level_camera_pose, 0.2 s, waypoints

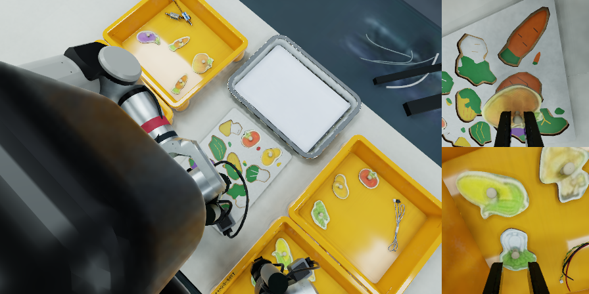R 116 810 -166, 0 100 -1, 45 -1 -89, 22. L -27 800 58, 9 99 7, -85 11 -51, 10. Camera 855, 0 98 22, 100 0 0
R529703209500600499545499411022 L493700264509599507415511449010

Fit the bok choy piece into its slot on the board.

R529703208500600499545499411023 L493701265509599507415511449000
